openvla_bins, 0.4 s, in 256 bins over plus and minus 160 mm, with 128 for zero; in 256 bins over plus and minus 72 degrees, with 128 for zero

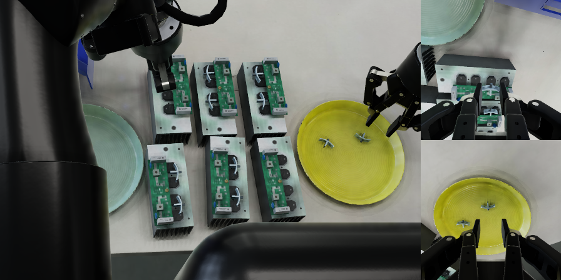R 276 -26 930, -25 52 81, 88 48 -3, 34. L -75 -106 862, -2 27 96, -23 -94 26, 26. Camera 850, 17 -40 -90

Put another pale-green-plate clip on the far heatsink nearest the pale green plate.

144 124 145 129 124 121 95 131 118 137 128 129 132 0
